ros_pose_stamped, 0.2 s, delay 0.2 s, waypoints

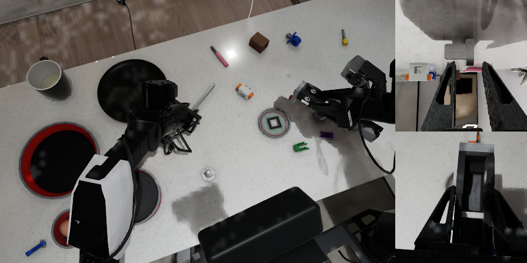R 310 -302 170, 63 40 -67, 43 -90 -13, 34. L 468 -58 26, 34 -60 -73, 87 50 -1, 25. Camera 186 51 718, 29 -13 -95, -41 -91 0
right_pose: {position: {x: 0.3096, y: -0.3018, z: 0.1701}, orientation: {x: -0.896, y: -0.175, z: -0.380, w: 0.148}}
right_gripper: {position: 0.0341}
left_pose: {position: {x: 0.4678, y: -0.0576, z: 0.0265}, orientation: {x: 0.466, y: 0.805, z: -0.187, w: 0.316}}
left_gripper: {position: 0.0254}

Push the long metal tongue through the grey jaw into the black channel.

right_pose: {position: {x: 0.3095, y: -0.3008, z: 0.1702}, orientation: {x: -0.894, y: -0.179, z: -0.382, w: 0.150}}
right_gripper: {position: 0.0000}
left_pose: {position: {x: 0.4731, y: -0.0650, z: 0.0185}, orientation: {x: 0.465, y: 0.805, z: -0.187, w: 0.316}}
left_gripper: {position: 0.0224}
